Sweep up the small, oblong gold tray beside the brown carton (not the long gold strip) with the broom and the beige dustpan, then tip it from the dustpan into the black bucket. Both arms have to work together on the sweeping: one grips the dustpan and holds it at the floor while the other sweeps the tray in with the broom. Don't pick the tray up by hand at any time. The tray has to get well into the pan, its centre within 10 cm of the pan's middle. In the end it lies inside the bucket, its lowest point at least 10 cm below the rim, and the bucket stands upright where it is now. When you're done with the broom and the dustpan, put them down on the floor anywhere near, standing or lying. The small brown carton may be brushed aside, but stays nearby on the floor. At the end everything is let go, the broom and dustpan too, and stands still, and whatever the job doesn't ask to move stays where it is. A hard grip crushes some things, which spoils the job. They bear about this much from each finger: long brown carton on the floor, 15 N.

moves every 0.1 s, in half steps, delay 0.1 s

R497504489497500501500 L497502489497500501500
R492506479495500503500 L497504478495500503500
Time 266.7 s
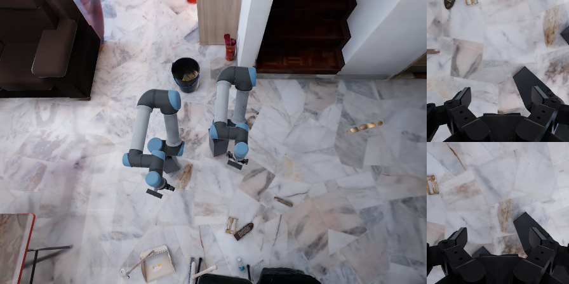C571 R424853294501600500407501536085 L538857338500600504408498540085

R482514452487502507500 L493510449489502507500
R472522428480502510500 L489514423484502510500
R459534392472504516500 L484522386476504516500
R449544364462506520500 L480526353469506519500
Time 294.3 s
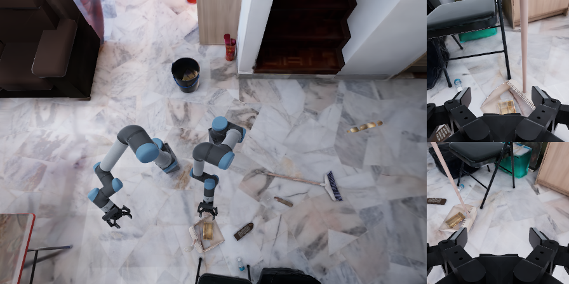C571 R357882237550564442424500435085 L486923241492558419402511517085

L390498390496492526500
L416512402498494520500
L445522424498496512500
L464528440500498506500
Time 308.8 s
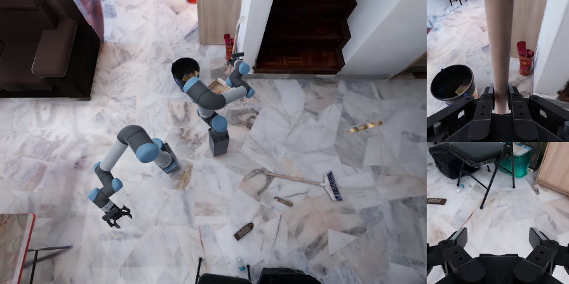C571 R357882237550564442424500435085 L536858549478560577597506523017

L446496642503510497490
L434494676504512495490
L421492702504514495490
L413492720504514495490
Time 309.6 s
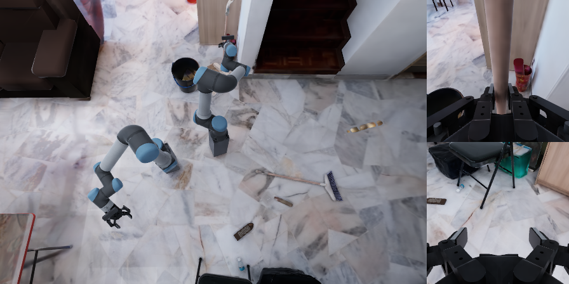C571 R357882237550564442424500435085 L520856594488558580599502513017

L404494736506516495490
L403494734506516494490
L404496730506516494490
L397496706507516492490
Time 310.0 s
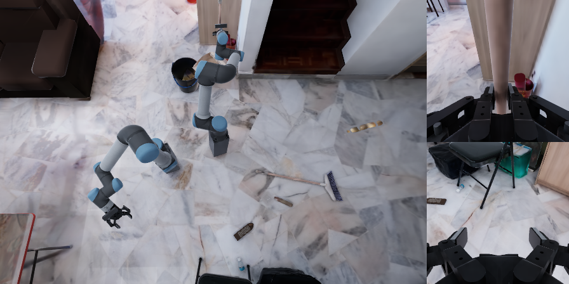C571 R357882237550564442424500435085 L509855622495556582600499506017

L391496684507514492490
L379494636508512488490
L370492597509510486490
L356490543512508481490
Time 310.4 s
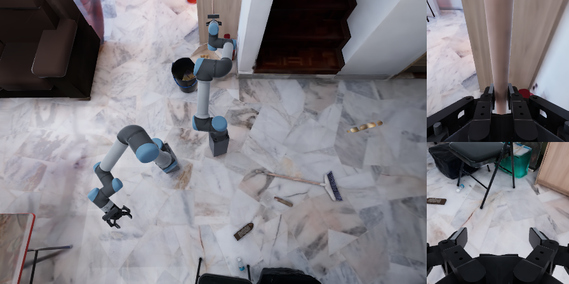C571 R357882237550564442424500435085 L497853643502554584600495501017

L345486499514504477490
L335484458517502472490
L329482429519502468490
L327482411522500465490
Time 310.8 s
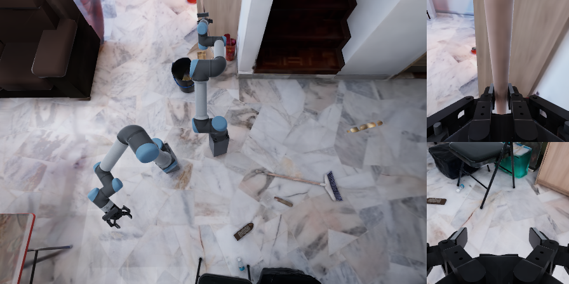C571 R357882237550564442424500435085 L478851643509548587599485498017

L326478401523500461490
L324476394525500460490
L325478390526500458490
L333482392526500458490
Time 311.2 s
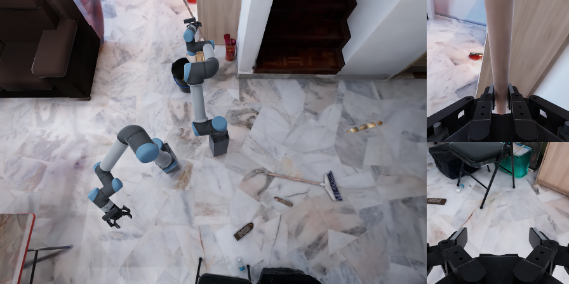C571 R357882237550564442424500435085 L458849631516537591595469496017

L340488397525500460490
L359498409522500465490
L376504421518500470490
L404508438514500477490
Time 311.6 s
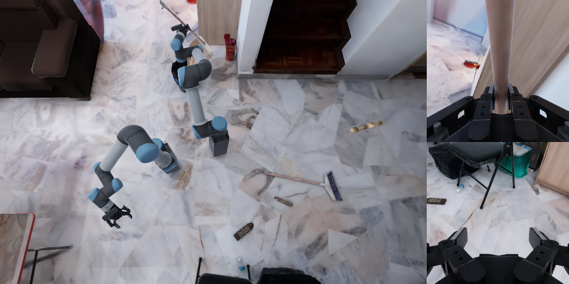C571 R357882237550564442424500435085 L439846620521524595589455492017

L427512454510500482490
L451510470508500488490
L470508482504500493490
L482506490
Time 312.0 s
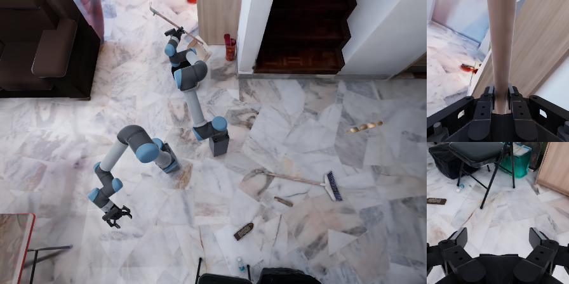C571 R357882237550564442424500435085 L431847615522519596586449490017

L489506494
L492506498
L494506498
L496506499
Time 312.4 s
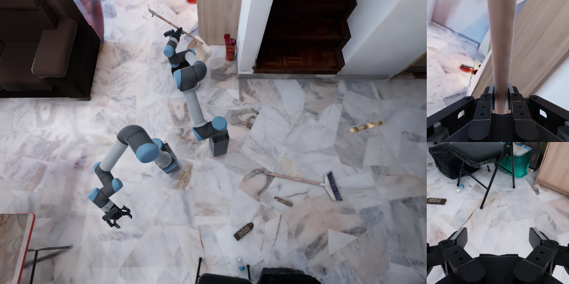C571 R357882237550564442424500435085 L430847614522518596585449490017

L498504499
hold
hold
hold
